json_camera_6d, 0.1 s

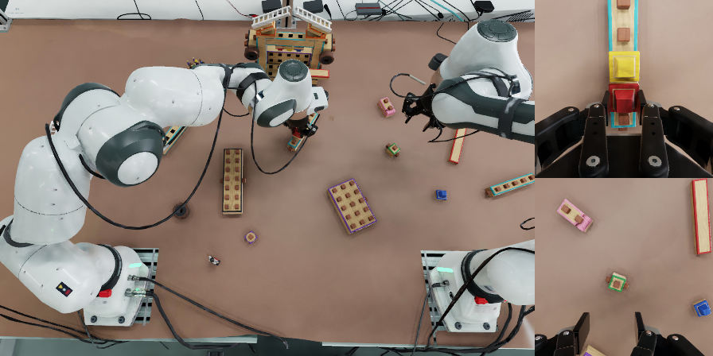R 437 -159 939, 2 33 94, 86 48 -18, 51. L 105 -155 1097, 13 29 95, 84 47 -26, 31. Camera 1044, -1 -33 -95
{"right": {"position": [0.437, -0.159, 0.939], "rotation": [0.513, -0.813, 0.275, 0.858, 0.481, -0.181], "gripper": 0.051}, "left": {"position": [0.105, -0.155, 1.097], "rotation": [0.524, -0.831, 0.187, 0.842, 0.474, -0.257], "gripper": 0.031}}

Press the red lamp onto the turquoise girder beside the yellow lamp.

{"right": {"position": [0.437, -0.159, 0.939], "rotation": [0.513, -0.813, 0.276, 0.858, 0.480, -0.181], "gripper": 0.051}, "left": {"position": [0.105, -0.156, 1.095], "rotation": [0.521, -0.833, 0.187, 0.845, 0.470, -0.256], "gripper": 0.000}}
